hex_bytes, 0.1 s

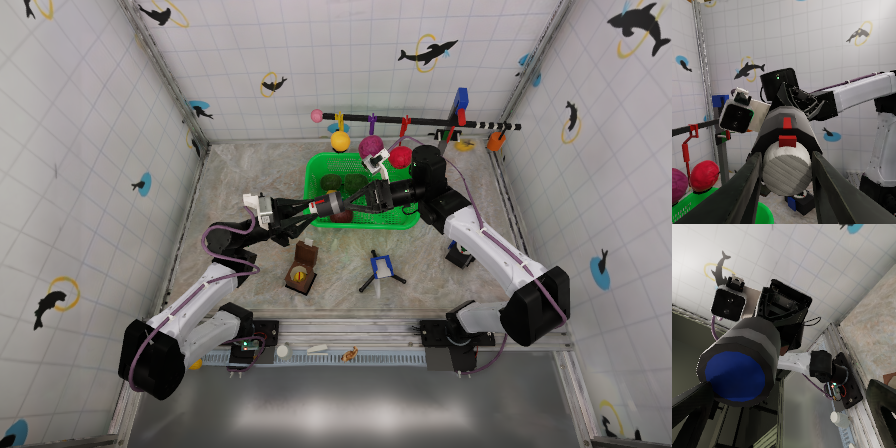R 6 591 390, -98 8 -17, -1 87 50, 95. L -75 571 365, 93 -32 17, 20 7 -98, 29. Camera 945, -3 87 50, 100 4 0

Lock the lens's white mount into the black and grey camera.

8008007DB80080080000F8008008007FE80280CCEB
